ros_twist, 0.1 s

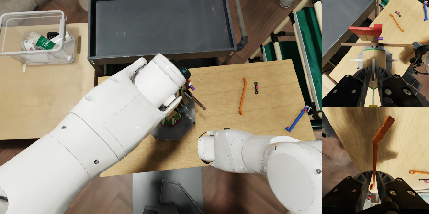R 318 -285 59, 1 -52 -85, 100 -7 5, 7. L 479 -14 283, 17 -19 -97, -75 -66 0, 6. Camera 308 22 861, 24 -1 -97, -4 -100 0

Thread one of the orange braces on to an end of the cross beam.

right_twist: {linear: {x: 0.023, y: -0.018, z: 0.062}, angular: {x: 0.08, y: -0.07, z: 0.41}}
right_gripper: {position: 0.000}
left_twist: {linear: {x: 0.001, y: 0.007, z: -0.003}, angular: {x: 0.00, y: 0.00, z: 0.00}}
left_gripper: {position: 0.022}
